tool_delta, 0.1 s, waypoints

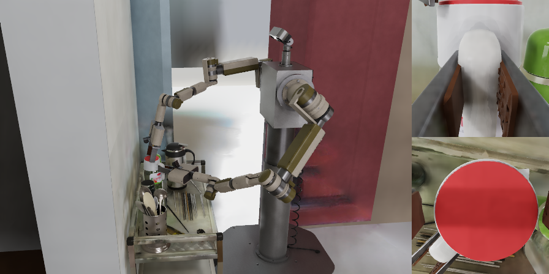R -273 720 1692, -24 97 -7, -27 0 96, 84. L -218 775 1665, -88 1 47, 47 0 88, 18. Camera 1000, 0 34 94, 100 0 0

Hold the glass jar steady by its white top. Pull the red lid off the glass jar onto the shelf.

R501501500500500500472 L500500500500500500482
